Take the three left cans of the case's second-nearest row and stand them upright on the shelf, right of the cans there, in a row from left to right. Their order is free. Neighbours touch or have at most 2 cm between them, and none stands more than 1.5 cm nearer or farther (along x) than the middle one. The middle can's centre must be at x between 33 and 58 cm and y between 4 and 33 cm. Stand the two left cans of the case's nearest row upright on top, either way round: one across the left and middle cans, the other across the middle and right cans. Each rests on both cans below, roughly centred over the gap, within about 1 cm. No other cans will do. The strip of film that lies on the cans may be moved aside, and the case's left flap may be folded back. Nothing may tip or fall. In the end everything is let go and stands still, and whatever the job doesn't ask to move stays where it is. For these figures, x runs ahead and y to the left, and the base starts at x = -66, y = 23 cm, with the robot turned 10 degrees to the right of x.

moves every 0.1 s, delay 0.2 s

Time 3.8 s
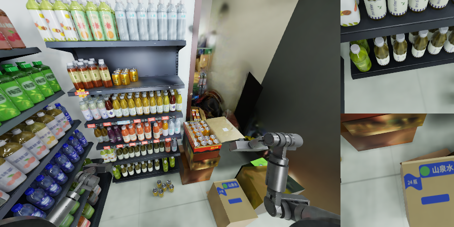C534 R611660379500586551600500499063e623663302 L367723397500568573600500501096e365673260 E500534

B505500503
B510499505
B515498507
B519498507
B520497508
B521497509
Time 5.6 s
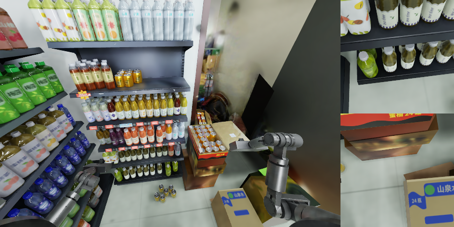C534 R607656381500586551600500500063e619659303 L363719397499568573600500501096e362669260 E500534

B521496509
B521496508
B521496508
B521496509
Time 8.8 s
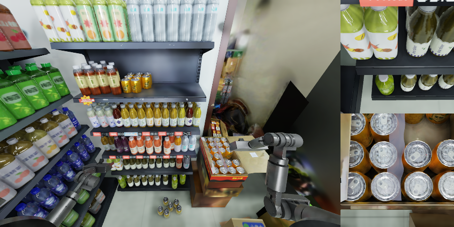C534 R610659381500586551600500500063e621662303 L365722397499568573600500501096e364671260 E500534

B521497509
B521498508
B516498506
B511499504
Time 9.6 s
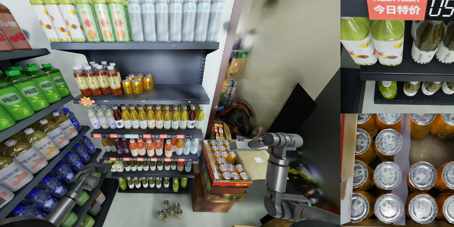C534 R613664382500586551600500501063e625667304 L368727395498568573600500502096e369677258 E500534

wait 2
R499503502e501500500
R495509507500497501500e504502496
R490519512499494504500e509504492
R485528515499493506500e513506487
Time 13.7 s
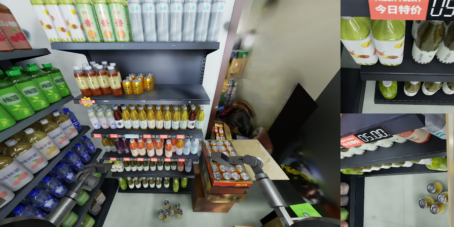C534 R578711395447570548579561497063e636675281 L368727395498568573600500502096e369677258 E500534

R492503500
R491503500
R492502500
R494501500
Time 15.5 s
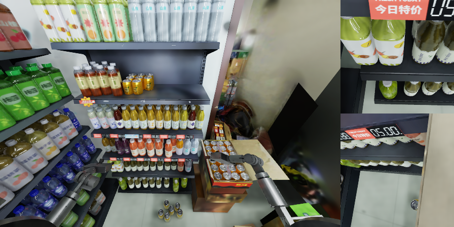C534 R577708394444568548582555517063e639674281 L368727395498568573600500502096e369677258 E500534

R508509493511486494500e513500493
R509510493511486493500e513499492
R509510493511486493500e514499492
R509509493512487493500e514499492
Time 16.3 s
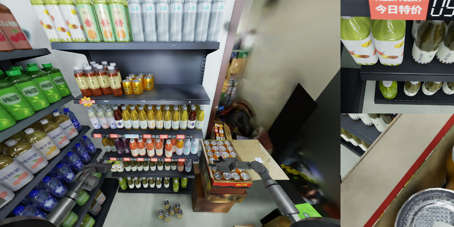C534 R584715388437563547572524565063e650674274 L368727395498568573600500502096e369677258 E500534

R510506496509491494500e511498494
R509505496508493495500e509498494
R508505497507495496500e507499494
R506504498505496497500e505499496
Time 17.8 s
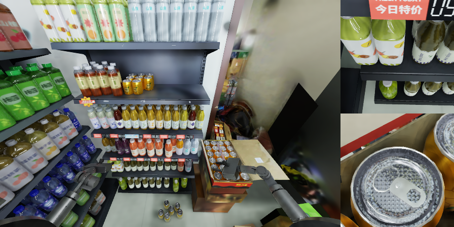C534 R590720386436560547561503579063e656673271 L368727395498568573600500502096e369677258 E500534

R499502500
R500503500
R500503500
R499502500
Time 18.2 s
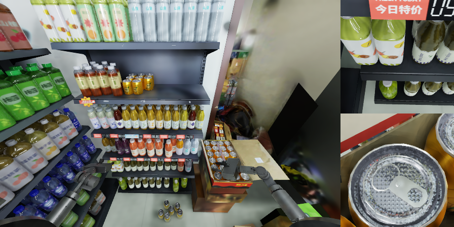C534 R590721386436560547561503579063e655673271 L368727395498568573600500502096e369677258 E500534

R499502500
R500502500
R500502500
R500503500
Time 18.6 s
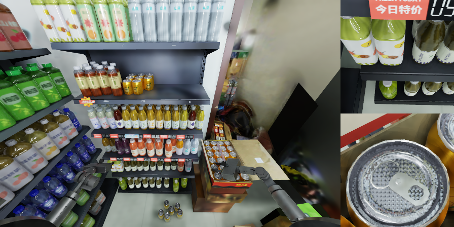C534 R590722386436560547561503579063e655673271 L368727395498568573600500502096e369677258 E500534

R500503500
R500502500
R500502500
R499502500
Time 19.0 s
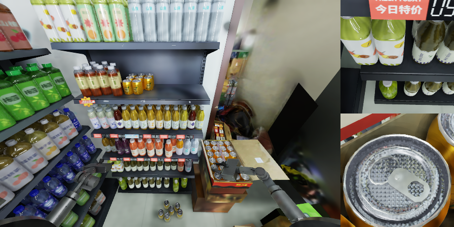C534 R590723386436560547561503579063e655673271 L368727395498568573600500502096e369677258 E500534

R499502500
hold
hold
hold
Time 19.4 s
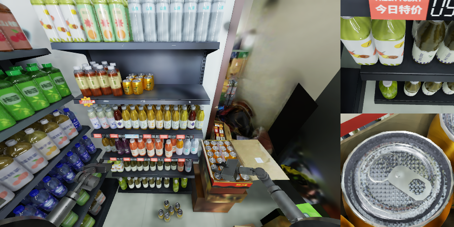C534 R590724386436560547561503579063e654673271 L368727395498568573600500502096e369677258 E500534

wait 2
R500500500500500500460
R500500500500500500460
R500501500500500500460
R500500500500500500460
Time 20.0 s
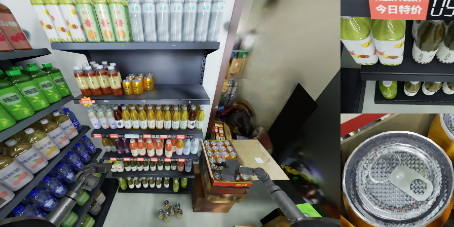C534 R590723386436560547561503579058e654673271 L368727395498568573600500502096e369677258 E500534

R500500499500500500460
R500493500
R500485501
R500473501
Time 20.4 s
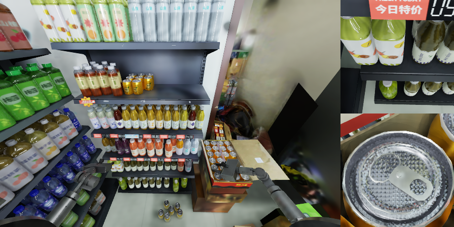C534 R590723386436560547561503579058e655673271 L368727395498568573600500502096e369677258 E500534

R501465501
R501463502
R501463503
R501459503
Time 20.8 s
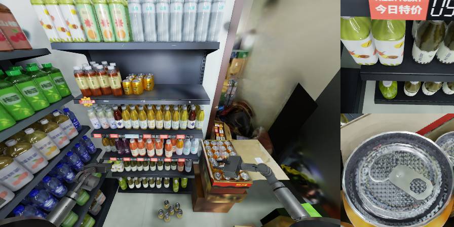C534 R590709386436560547561503579058e658672273 L368727395498568573600500502096e369677258 E500534

R501454503
R502449504501502500490
R503445506501504500490
R503444507502506499490
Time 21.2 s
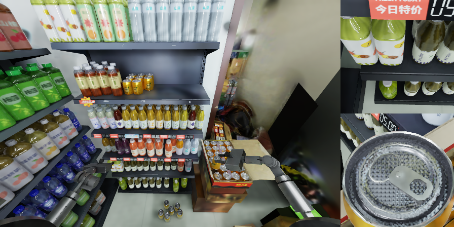C534 R590689387436560548562503578058e661670278 L368727395498568573600500502096e369677258 E500534

R504445509502508499490
R501445509502508500490
R498443509502508500490
R493444508502507500490
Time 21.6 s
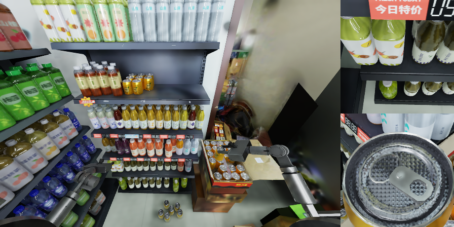C534 R591666390442560555570501571058e660667289 L368727395498568573600500502096e369677258 E500534

R489444508502506500490
R484445507502506500490
R481446507502505501490
R476447507501504501490
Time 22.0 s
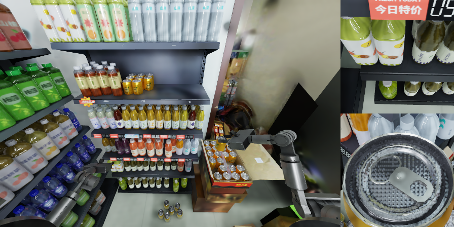C534 R586640393449560562578500563058e650660310 L368727395498568573600500502096e369677258 E500534

R473449506501503500490
R470448505502502500490
R468452505501502501490
R468452504501502501490
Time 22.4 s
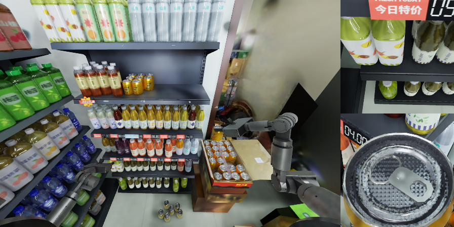C534 R576621395452559565580500559058e637650328 L368727395498568573600500502096e369677258 E500534

R468452504501502501490
R468452504501502500490
R467452503501502500490
R468453503501502501490
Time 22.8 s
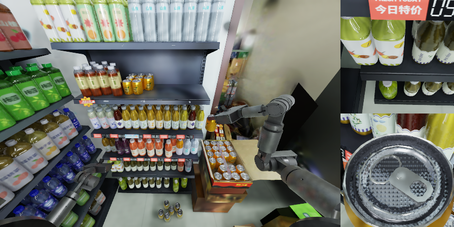C534 R562601397455559567583500556058e618633342 L368727395498568573600500502096e369677258 E500534

R468453503500502500490e437461506
R468452503500502500490e390465477
R464453500500501501490
R461455498499501502490
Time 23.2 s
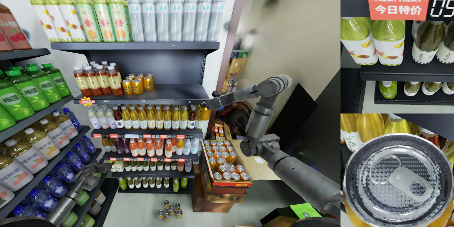C534 R550580399459559570585498552058e592614342 L368727395498568573600500502096e369675258 E500534

R463455499503501503490 L500498500
R474474495498499501490
R485476501497500499490e487471487 L500503499
R479468502502502501490 L500506499
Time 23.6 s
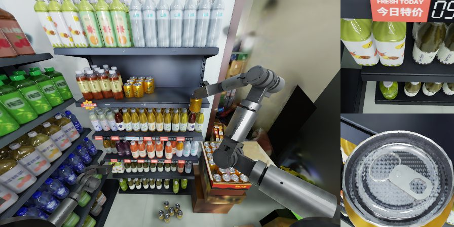C534 R531570395460558571587499550058e551602319 L362731392499568573600500502096e363673255 E500534

R486478500498500499490 L501507499
R492485500497500499490 L501508499
R490483501 L501509499
R493489501e508493508 L501510499
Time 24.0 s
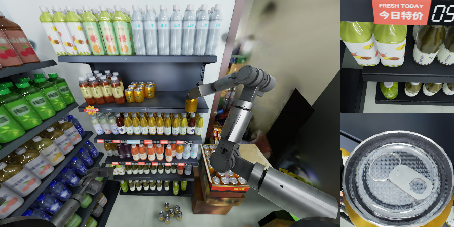C534 R528570399462559571588500548058e550602319 L365739397500568573600500501096e366674261 E500534

R499496500e510501510 L501510499
Re506501506 L501510500
L500508500
L500505500
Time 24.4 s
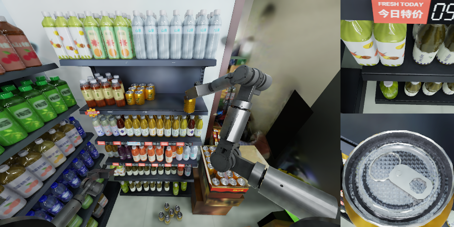C534 R528573398461559571588500548058e552604319 L366746395499568573600500501096e369676260 E500534

Re506501506 L501503500
Re506501506
Re506501506
Re506501506
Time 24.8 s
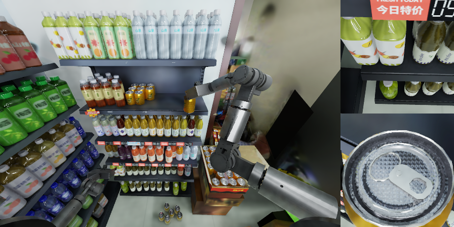C534 R528573398461558571588500548058e551604319 L366747395499568573600500501096e369676260 E500534

Re506501506
Re506501506
R496501507e499498500
R487504526500500499490e503497504
R477510544e508496511
R472517553e511496515
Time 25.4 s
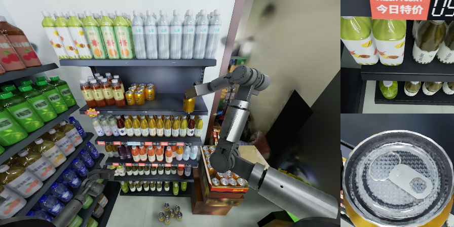C534 R523574406462558572588499548058e552603320 L366747395500568573600500501096e369675261 E500534

R470522552e511497516 Le498506498
R474523542e510497515 Le498509498
R484516525e507500512 Le497513497
R495506509e503502508 L500503500e496516496
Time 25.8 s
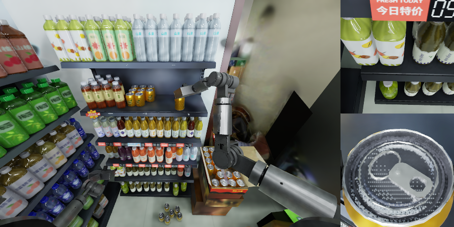C534 R510585423463558572589499546058e551604320 L363749396501568573600500499096e365675262 E500534

Re500503506 L500503500e495517496
Re500504506 L500503500e495518495
Re500504506 L500502500e496518495
Re500504506 Le495518495
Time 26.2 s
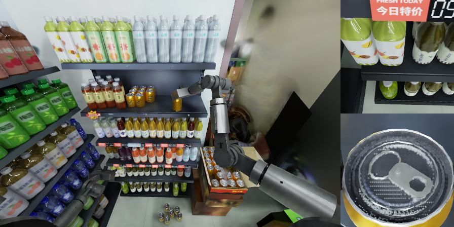C534 R510590428462559571588499548058e556607325 L365753396500568573600500501096e369677263 E500534

Re500504506 Le495518495
Re500504506 Le495518495
Re500504506 Le495518495
Re501504506 Le495518495
R500501500
R500502500
R500502500
Re512505510
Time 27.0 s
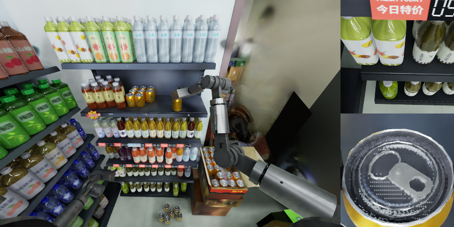C534 R510590428462559571588499548058e556607325 L365753397500568573600500501096e369677263 E500534

R500502500e514506512
R502503502
R500502501
R500502500
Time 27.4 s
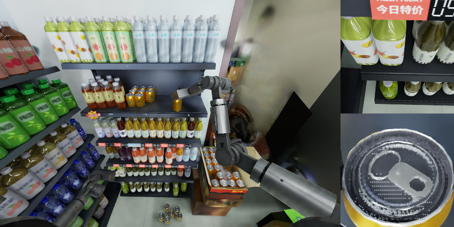C534 R510591428462559571588499548058e559609328 L365753397500568573600500501096e369677263 E500534

R500503500e508504506
R500503500e509504507
R502502501
R500502500
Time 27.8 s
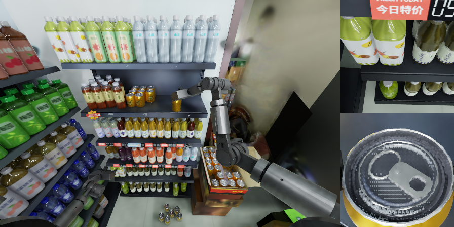C534 R510592428462559571588499548058e561610329 L365753397500568573600500501096e369677263 E500534

R500503500
R500500500
hold
hold
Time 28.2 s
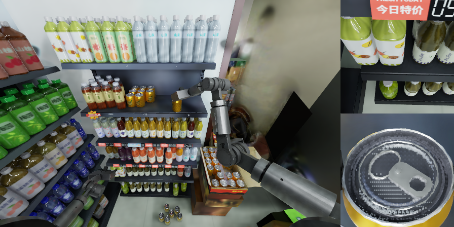C534 R510592428462558572588499548058e561611329 L365753397500568573600500501096e369677263 E500534

hold
hold
R500500500500500500514
hold
R500500500500500500496
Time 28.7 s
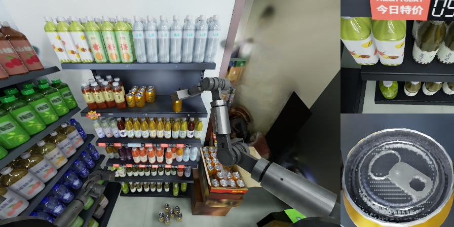C534 R510592428462559571588499548063e562611329 L365753397500568573600500501096e369677263 E500534

R500500500500500500488
hold
hold
hold
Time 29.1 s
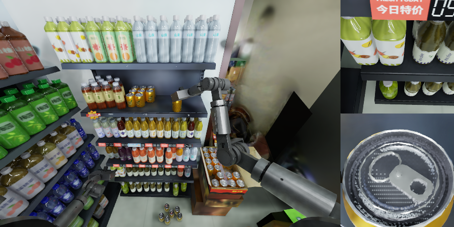C534 R510592428462559571588499548062e561611329 L365753397500568573600500501096e369677263 E500534

hold
R504492493
R508485486
R513475477
R517467469
R508479482
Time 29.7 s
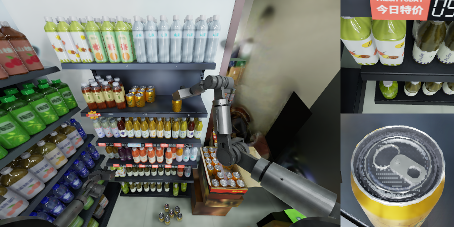C534 R514586422462559571588499547062e560609328 L365753397500568573600500501096e370677263 E500534

R501494497e480494483 Le499503498
Re481497484 Le498505498
R496501497 L500504499
L499502499
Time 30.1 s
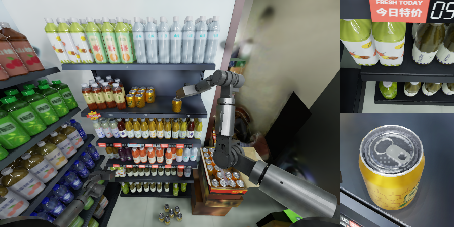C534 R516582417462559571588499548062e555607324 L365754397500568573600500501096e370678263 E500534

hold
hold
hold
hold
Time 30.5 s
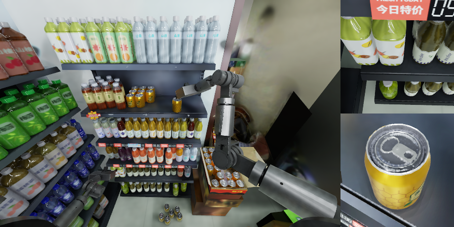C534 R516582417462559571588499548062e554606323 L365754396500568573600500501096e369677263 E500534

hold
hold
hold
R502501501e502502501
